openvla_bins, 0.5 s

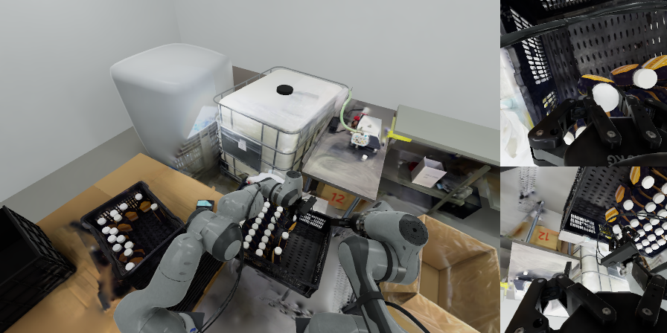R 376 224 800, -2 22 97, -100 -7 0, 87. L 246 298 1152, 12 77 62, -67 53 -52, 36. Camera 1228, 3 -68 -73

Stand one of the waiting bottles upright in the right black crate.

128 128 128 128 128 128 254 128 147 149 128 128 128 0
